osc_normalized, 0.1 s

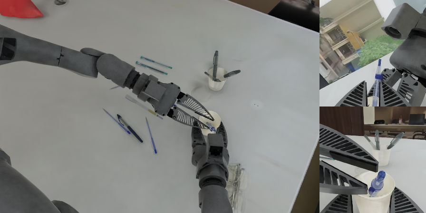R 527 -205 30, 82 48 -31, 50 -87 0, 68. L 495 -211 90, 14 -96 -24, -87 0 -50, 21. Camera 18 -372 825, 49 34 -81, 57 -82 0

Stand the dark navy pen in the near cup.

[0.000, 0.000, 0.000, 0.000, 0.000, 0.000, -0.10, -0.012, 0.044, 0.032, 0.000, 0.000, 0.000, 0.74]
